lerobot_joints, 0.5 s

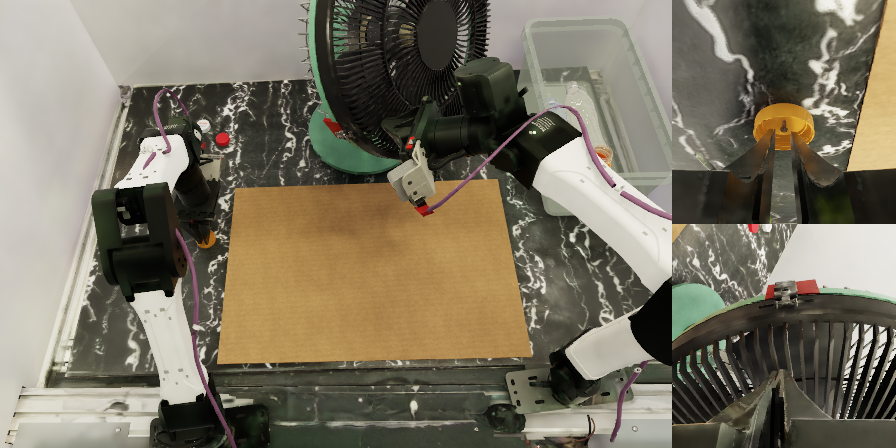R joints 27 83 79 -29 -35 -106, 360 -46 301, 36 82 -45, 24 38 89, 0. L joints 0 124 95 -61 0 13, 377 316 22, 0 1 -100, -21 -98 -1, 9. Camera -171 63 942, 50 -1 -86, -11 -99 -5
{"right_j1.pos": 26.7, "right_j2.pos": 83.0, "right_j3.pos": 79.0, "right_j4.pos": -28.6, "right_j5.pos": -35.1, "right_j6.pos": -105.9, "right_grip.pos": 0, "left_j1.pos": -0.2, "left_j2.pos": 124.1, "left_j3.pos": 95.3, "left_j4.pos": -61.3, "left_j5.pos": 0.0, "left_j6.pos": 12.9, "left_grip.pos": 11}

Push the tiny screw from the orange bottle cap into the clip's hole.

{"right_j1.pos": 26.7, "right_j2.pos": 83.0, "right_j3.pos": 79.0, "right_j4.pos": -28.7, "right_j5.pos": -35.1, "right_j6.pos": -105.9, "right_grip.pos": 0, "left_j1.pos": -0.3, "left_j2.pos": 125.9, "left_j3.pos": 95.8, "left_j4.pos": -61.0, "left_j5.pos": 0.1, "left_j6.pos": 12.8, "left_grip.pos": 0}
